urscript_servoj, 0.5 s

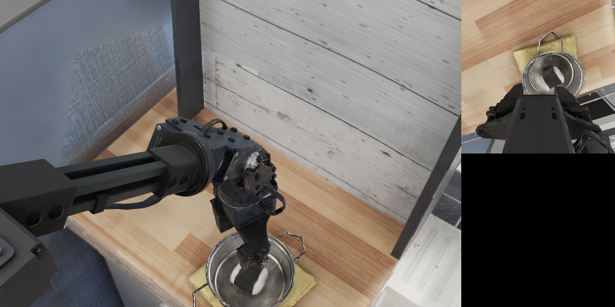R joints -1 3 36 0 49 21, 261 -10 74, 2 -1 -100, -40 -91 0, 44. Camera 30 -175 610, 47 36 -80, 61 -80 0
servoj([-0.0162, 0.0511, 0.6334, -0.0025, 0.8583, 0.3638])
rq_move(55)

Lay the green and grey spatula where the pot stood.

servoj([0.1748, 0.1721, 0.3980, -0.0001, 0.9671, 0.6622])
rq_move(56)
